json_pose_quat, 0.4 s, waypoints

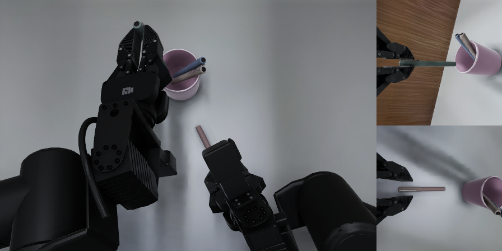R 295 -35 62, 34 18 -92, 45 -89 -1, 34. L 506 106 234, 88 4 -47, -14 97 -18, 16. Camera 301 14 702, 14 4 -99, 0 -100 -4
{"right": {"position": [0.295, -0.035, 0.062], "rotation": [0.049, -0.953, -0.228, -0.191], "gripper": 0.034}, "left": {"position": [0.506, 0.106, 0.234], "rotation": [0.512, -0.108, 0.851, -0.040], "gripper": 0.016}}

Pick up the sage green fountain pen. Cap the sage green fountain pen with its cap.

{"right": {"position": [0.291, -0.034, 0.049], "rotation": [0.048, -0.953, -0.228, -0.191], "gripper": 0.035}, "left": {"position": [0.499, 0.098, 0.207], "rotation": [0.513, -0.107, 0.851, -0.039], "gripper": 0.000}}
